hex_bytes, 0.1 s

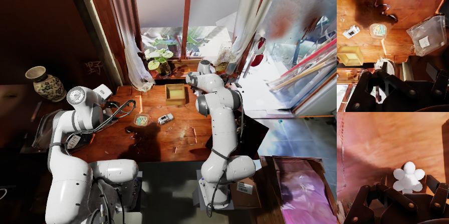R 249 1194 924, 1 100 -2, -97 1 24, 89. L -343 811 539, 0 89 45, -100 0 0, 89. Camera 1203, -1 85 52, 100 1 0

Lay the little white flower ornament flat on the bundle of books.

8008067FF807802809730800800800800800800004
